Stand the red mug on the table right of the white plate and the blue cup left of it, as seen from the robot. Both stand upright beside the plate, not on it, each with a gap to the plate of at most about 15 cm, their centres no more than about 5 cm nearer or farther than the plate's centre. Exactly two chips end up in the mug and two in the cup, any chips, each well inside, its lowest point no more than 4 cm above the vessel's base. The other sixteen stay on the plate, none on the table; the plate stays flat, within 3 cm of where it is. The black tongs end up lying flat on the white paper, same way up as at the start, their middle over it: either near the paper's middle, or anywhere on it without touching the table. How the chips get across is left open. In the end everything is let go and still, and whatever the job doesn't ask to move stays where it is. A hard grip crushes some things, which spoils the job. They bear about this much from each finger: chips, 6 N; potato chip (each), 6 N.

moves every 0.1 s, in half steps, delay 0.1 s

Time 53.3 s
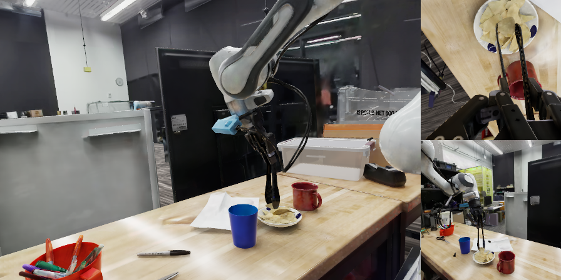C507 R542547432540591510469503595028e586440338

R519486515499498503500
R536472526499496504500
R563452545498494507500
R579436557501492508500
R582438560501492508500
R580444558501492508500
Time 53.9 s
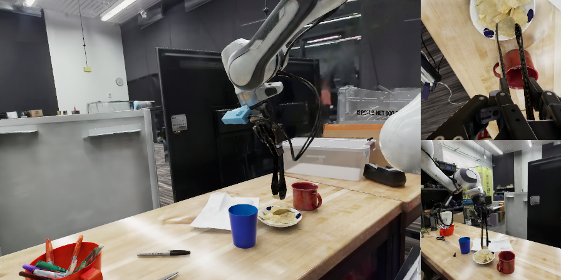C507 R553539440537593510466503594028e588440335

R568458549500494506500
R567472552500494506500
R568482556500494506500
R559490553500494506500
R558498555502494508500
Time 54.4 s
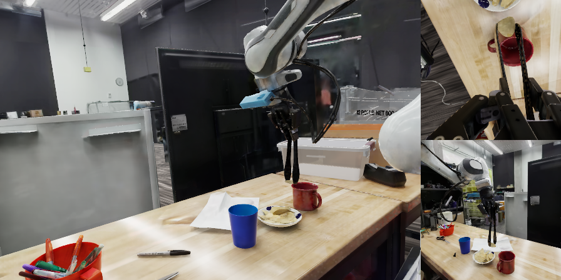C507 R566532448533594510462504593028e590440333

R551502553504494505500
R543506549504496505500
R536510545503496503500
R528512541
R523512539503496503500
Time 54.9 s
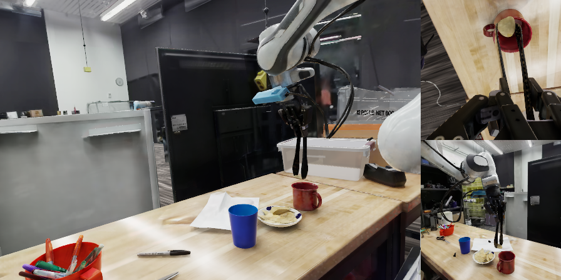C507 R575531453530595510460503592028e591440334

R520510538
R520510538
R518508536
R518510536
R518510536503498501500
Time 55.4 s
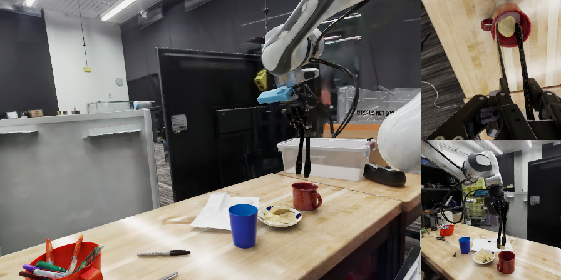C507 R578531455528595511459502591028e592440336

R515510533
R512510530
R506510525
R504510524
R502508520
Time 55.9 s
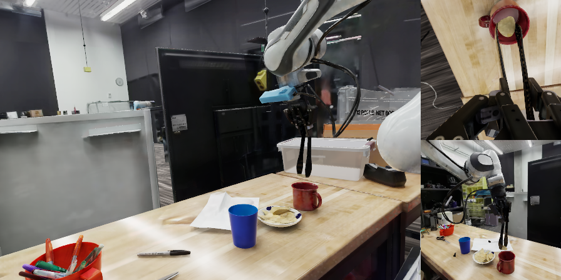C507 R579531458527596511459501591028e592440337

R502506514
R502502508
hold
R503496501
R502496499
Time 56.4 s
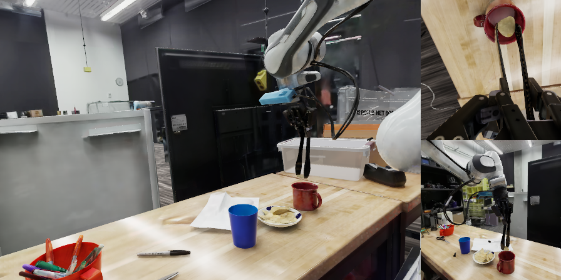C507 R579532460527596511459501591028e591440339

R504498499
R503498497
R503500497
hold
hold
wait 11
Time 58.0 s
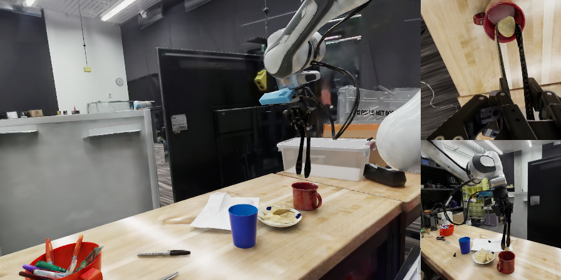C507 R580532460528595512459501591028e591440339

hold
hold
R506520500
R513544500
R511568503
R508582506
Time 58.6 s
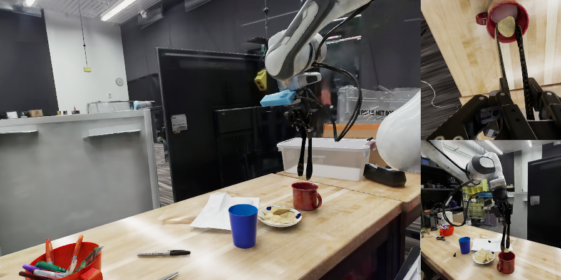C507 R581536458529595512459501591028e591440339

R502568508
R497564511
R495554512
R494550514
R496548514
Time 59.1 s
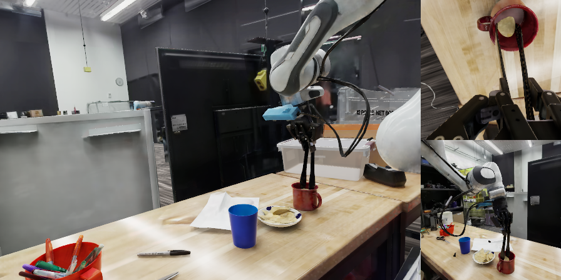C507 R582546458529595511459502591028e592440342

R496542514
R496536514
R494532513
R494530513
R494530513
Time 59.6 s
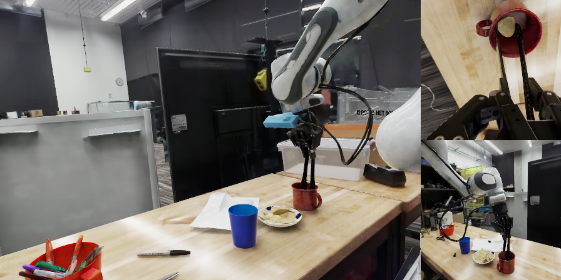C507 R582551458529595511459502591028e592440345

R495530512
R495524512
R495518512
R494512513
R494510513
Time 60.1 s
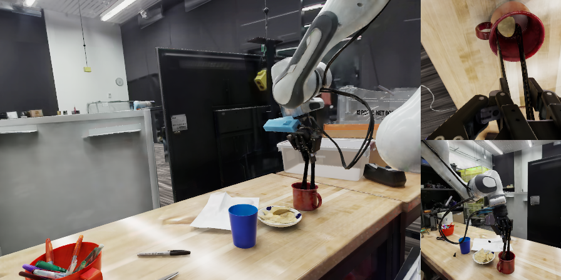C507 R582554458529595511459501591028e592440347

R495508510501500502505
R496506508500500500505
R498502507
R497498505
R497496505
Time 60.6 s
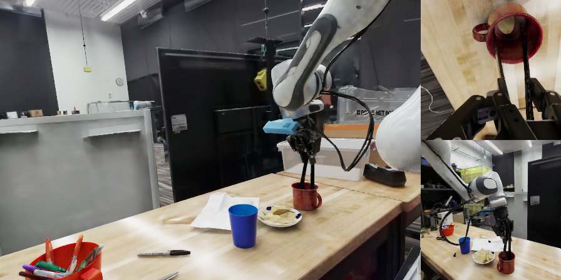C507 R582556459528595512459501591033e592440348

R499496504
hold
hold
hold
hold
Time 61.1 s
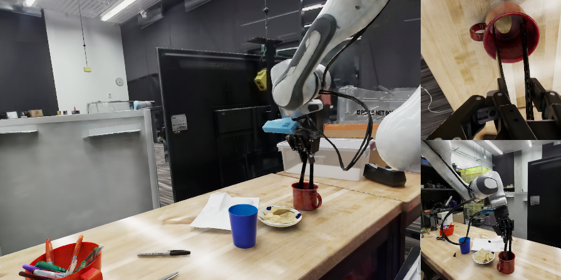C507 R582556460528595512459501591033e592440349

hold
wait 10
R497472499
R499444498
R497404499
R494374494
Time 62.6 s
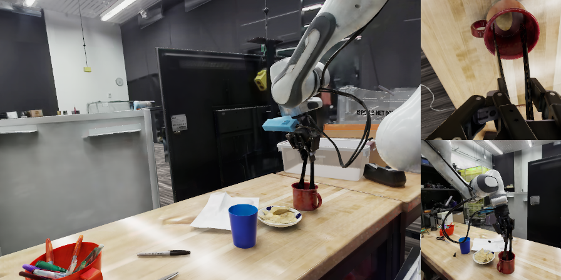C507 R583551461530595511460502592033e592440347

R465384477499494504492
R438408459498492507492
R430442453498490507493
R420472446496490508500
R415490443496490506500
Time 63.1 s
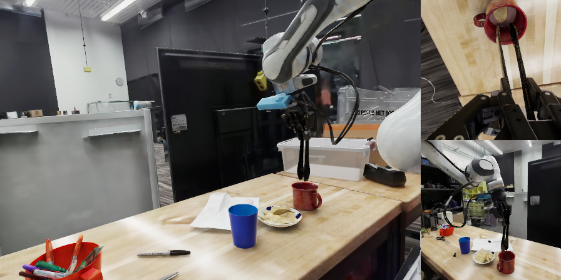C507 R576534457531594513458501591025e591440339

R412500442496492506500
R410508441496494506505
R408514437497494505505
R413518440498496507505
R418530440498496507500
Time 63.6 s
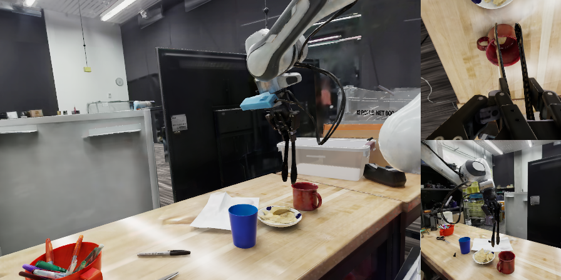C507 R562534450531594514453503588030e590440336

R420540440497496505500
R435540447497496505500
R441546454496496508500
R448548462496496508500
R452548469497498509500
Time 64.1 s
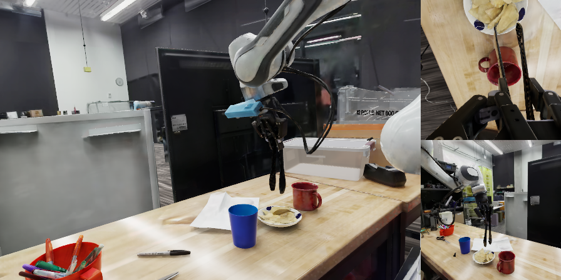C507 R549540442533593514450504587030e589440336

R454546475499498509500
R460540479499498509500
R463536482499498509500
R468530485501498508500
R470528486501498508500
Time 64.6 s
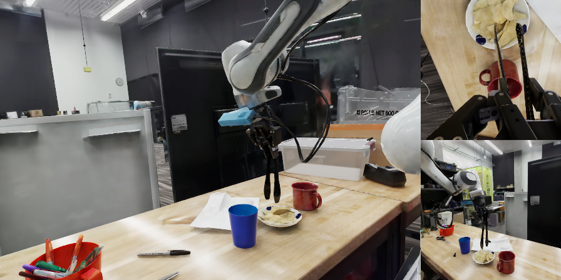C507 R544545439532594513449505586030e588440338

R472528486501498508500
R475526487501498508500
R475526487500498506500
R479522488500498506500
R482520491500498506500
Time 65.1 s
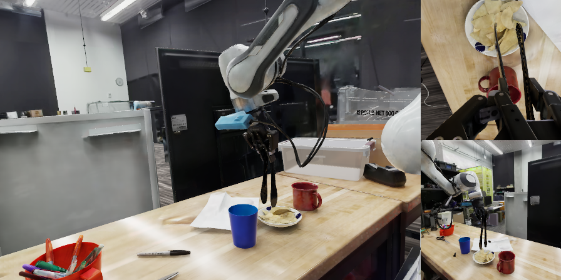C507 R542547437532594513449505586030e588440339

R486516494502498508500
R488514495502498508500
R488512495502498506500
R490512495502500506500
R492510494
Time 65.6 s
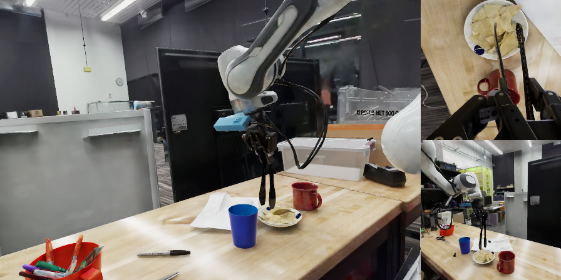C507 R541548437531594514448505586030e587440339

R494508496
R499504496
hold
hold
hold
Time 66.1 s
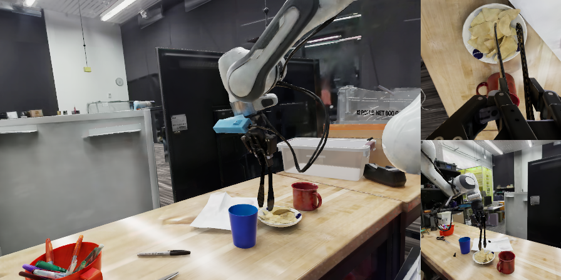C507 R540549437530594514448503586030e588440339

R497496499
R497496499
hold
hold
hold
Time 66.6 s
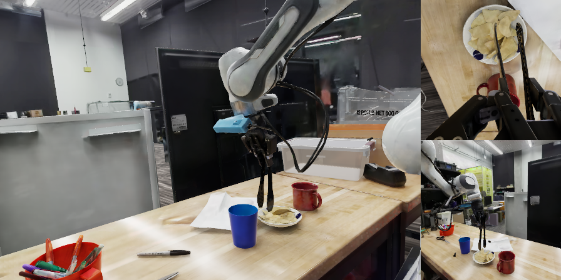C507 R540549436529595514449503586030e588440339

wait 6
R506510500500500500500
R511520501502502499500
R513526502503504501500
R514528504504506501500
R513528506504506501500
R511528507504504501500
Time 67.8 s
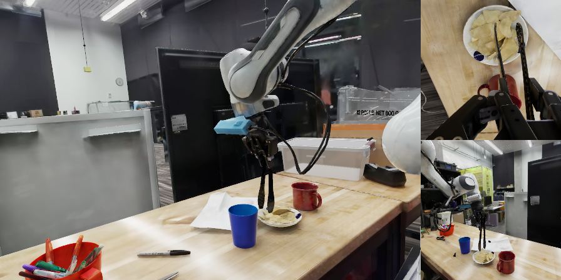C507 R540551436529595514450502586030e588440339

R511526509
R509528510
R509530510
R507526510
R508522512
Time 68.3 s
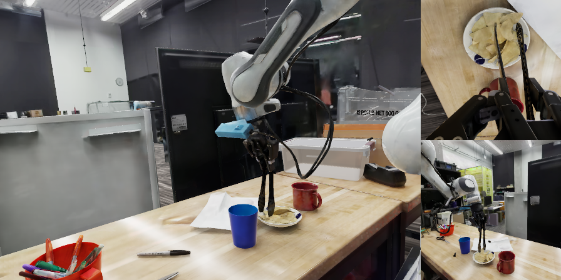C507 R541554435528595514450502587030e588440339

R508518512
R509514514
R508512512
R505508509
R501504504
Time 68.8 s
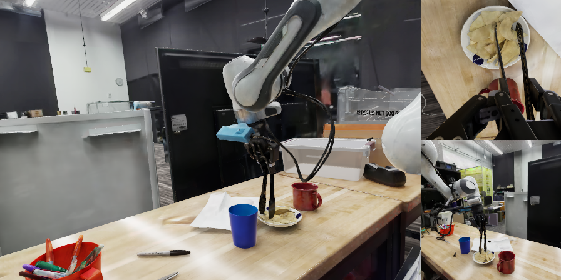C507 R542556437528595515451501587030e588440341

hold
hold
hold
hold
hold
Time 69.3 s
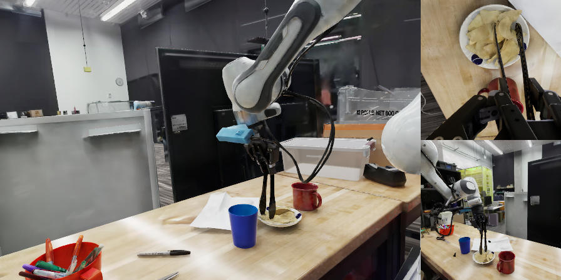C507 R542556437529595516451501587030e587440341

hold
R502498499500500500495
R502498499500500500495
R500498500500500500495
hold
hold
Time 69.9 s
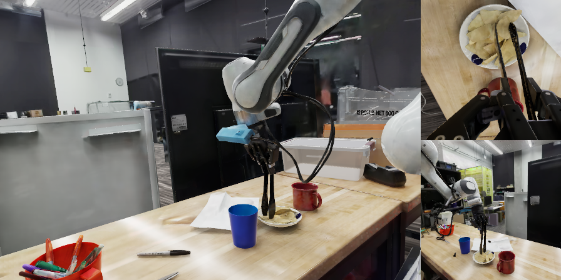C507 R542556437529595516451501587026e587440341

hold
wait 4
R500492500
R500484500
R500470500
R501456497
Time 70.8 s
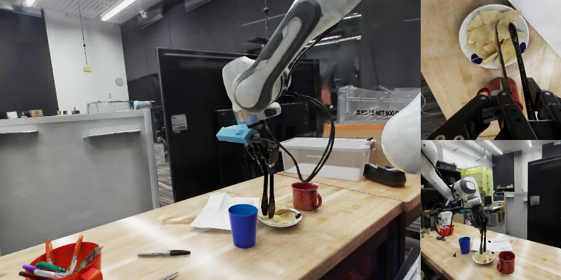C507 R542555437529594516451500587025e587440340

R503448495
R502446493
R501460489494500500500
R500474487492500501500
R500488487492500501500
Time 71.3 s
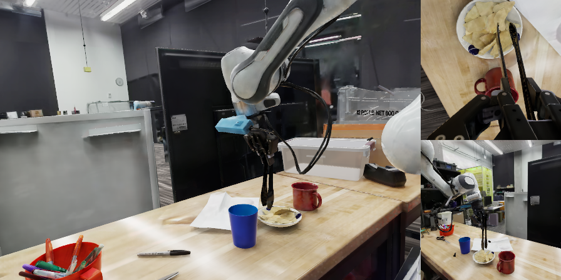C507 R542548438530594519452498587025e588440337

R498494488492498501500
R498496488492498502500
R498496488492498502500
R499494490492498502500
R498494492
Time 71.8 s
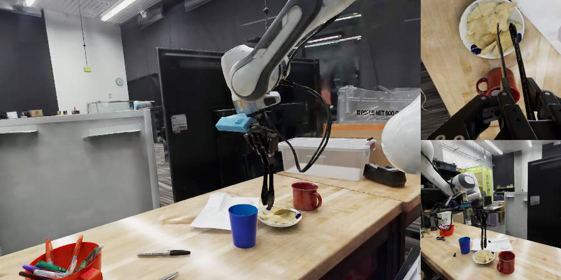C507 R542548438529594516451500587025e588440337

R496496495
R497498497
hold
hold
hold
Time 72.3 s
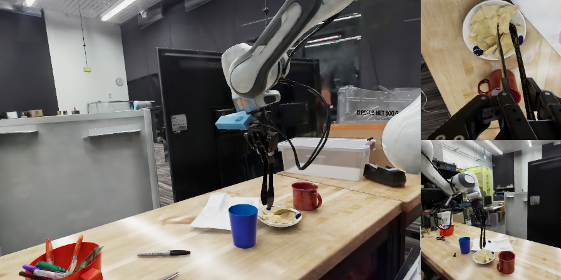C507 R542547437529595515451501587025e588440337

hold
R510502499504510499505
R518502498508518499505
R528502497515530500500
R539502496519538500500
R545504496522542497500
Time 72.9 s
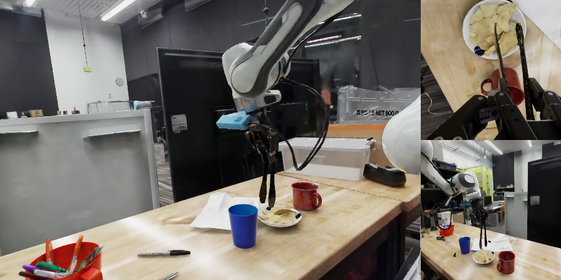C507 R543547437529594515457499590030e589440336

R547504497522540497500
R540504500520532496500
R537506503520528496500
R533506504520528496500
R533506506522528495500
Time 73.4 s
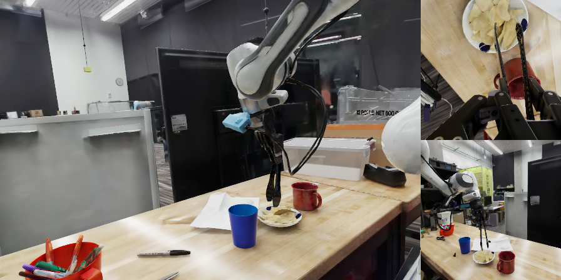C507 R548547435532593515479491597030e589440332

R530506507519522494500
R528506510519520494500
R526506510519520494500
R523506512515514495500
R519506513513510494500
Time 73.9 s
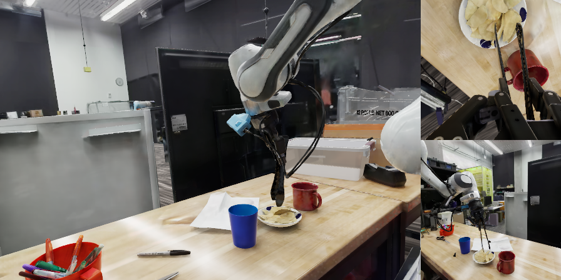C507 R551547434534592516491486599030e588441330

R517506513511506494500
R515504514511504494500
R513504515511502494500
R513504513511502494500
R510506512510502497500
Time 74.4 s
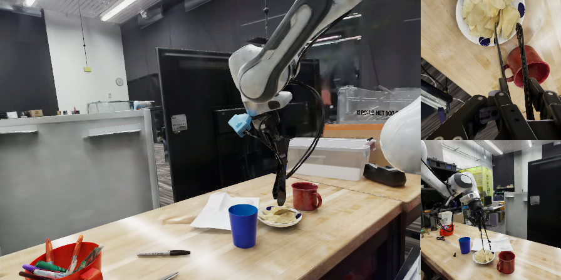C507 R552547435536591518493484598030e588441329

R505504509506500498500
R502502506
hold
hold
hold
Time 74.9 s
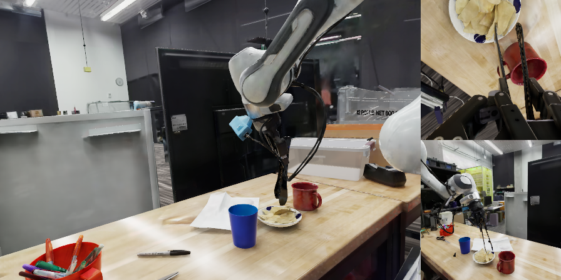C507 R553548436537591520493481598030e587441329

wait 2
R494508502498504492500
R487514504497506484500
R483522505495510478500
R477526505491512480500
R476524510490512482500
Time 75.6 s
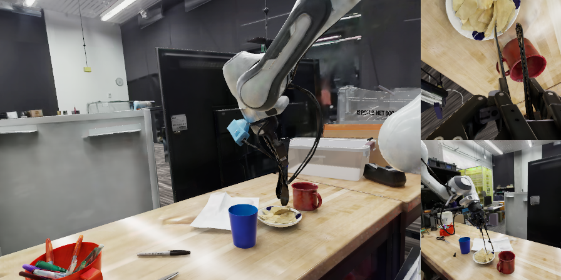C507 R552550435545587521493480598030e585441333

R481522512490510488500
R487522513491508492500
R490516509492506496500
R494514506492504496500
R495514504493504498500
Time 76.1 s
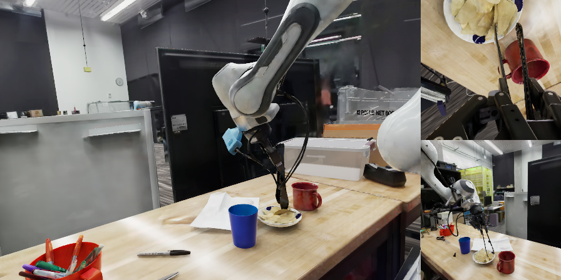C507 R551554437549585518495481598030e584440341

R497510503493502498500
R497506503495502497500
R495504504495502497500
R494502502495502497500
R494502502495502497500
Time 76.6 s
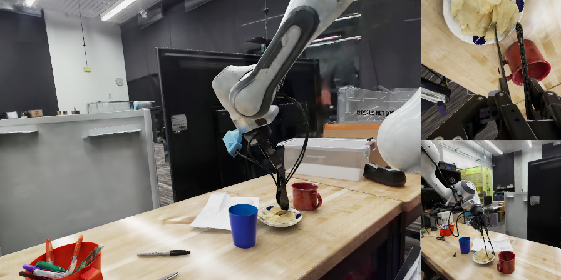C507 R551555437550585518495482598030e584440343

R494502502495502497500
R494502502495504497500
R496502501
hold
hold
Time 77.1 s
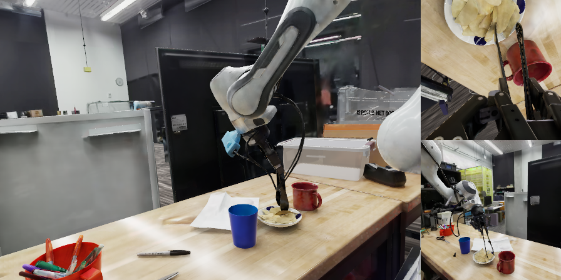C507 R550555438551585515496484599030e584441346

hold
hold
R501498497
R501498497
R501498497
R502498499
R504498499
R504498499
R504498499
R504498499
R504498499
R504498499
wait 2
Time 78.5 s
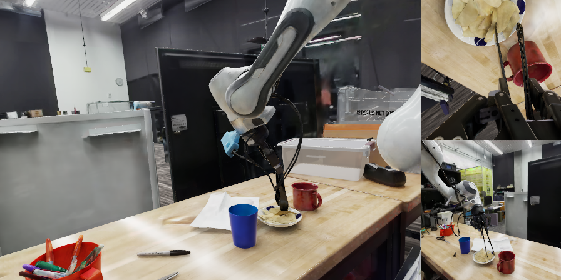C507 R550555438551585515497484599030e584441347

hold
hold
hold
hold
hold
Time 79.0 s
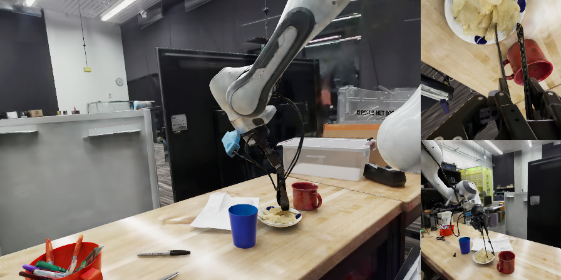C507 R551555437551584515497484599030e584441346

hold
R498500501501498502495
R498500501501498502495
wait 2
R496502501
R496502501
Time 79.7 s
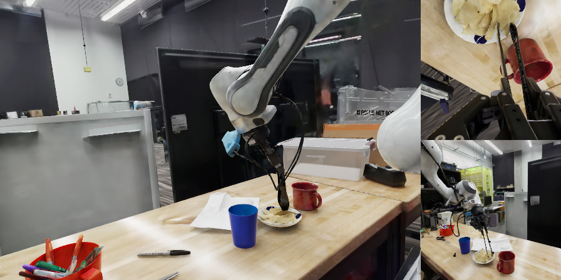C507 R551555437551584516497484599025e584441346

hold
hold
hold
hold
R499492498
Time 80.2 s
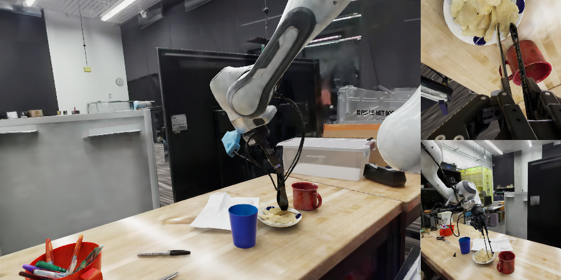C507 R550555438551585516496484599025e584440345

R499486498
R499470498
R497458497
R496452493
R495448491
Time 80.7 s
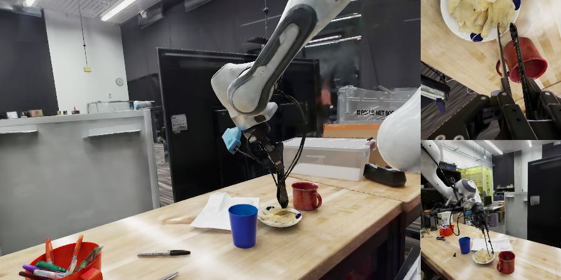C507 R551552439550585518495483598025e584440343

R494460489
R494474489496504499500
R496486487493504498500
R496492487493504498500
R494494489493504498500
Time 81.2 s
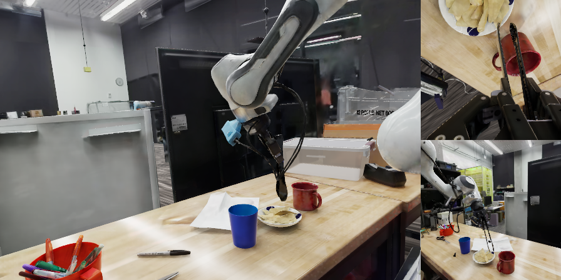C507 R551547439550585519494481598025e584440339

R494494489494504500500
R493496492494504500500
R494498496
R496502499
R496506501
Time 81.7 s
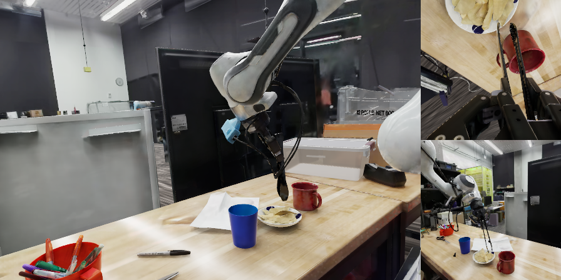C507 R551545437551585516496484599025e585440340

R497506503
R499504503
hold
hold
hold
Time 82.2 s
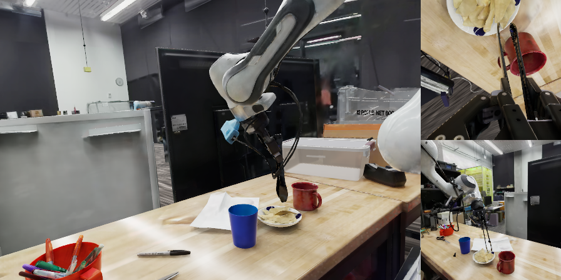C507 R550546437550585515496485599025e585440341

hold
R493498504497490505500
R485498511493482511500
R473498519489470518500
R465498528485462526500
R460500534484458528500
